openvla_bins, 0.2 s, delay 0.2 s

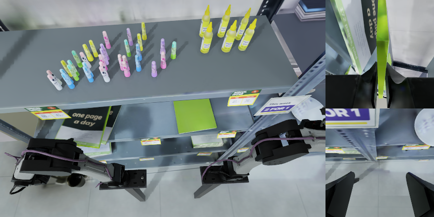R 555 86 761, -2 -43 90, 100 -6 0, 87. L -416 148 874, 8 -69 72, 15 -70 -69, 11. Camera 931, -1 -50 -87

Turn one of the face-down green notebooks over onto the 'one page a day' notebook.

128 128 128 128 128 128 255 125 129 129 127 131 127 0
